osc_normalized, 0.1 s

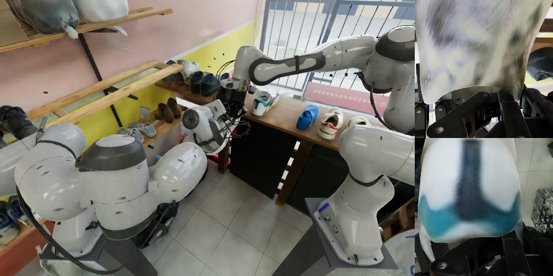R 423 -100 142, -23 16 -96, -58 -82 1, 8. L 469 -27 162, 82 -28 -50, 37 93 9, 13. Camera -331 -22 720, 74 5 -67, 3 -100 -4

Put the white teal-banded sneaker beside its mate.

[0.000, 0.000, 0.000, 0.000, 0.000, 0.000, 0.99, 0.000, 0.000, 0.000, 0.000, 0.000, 0.000, 0.90]
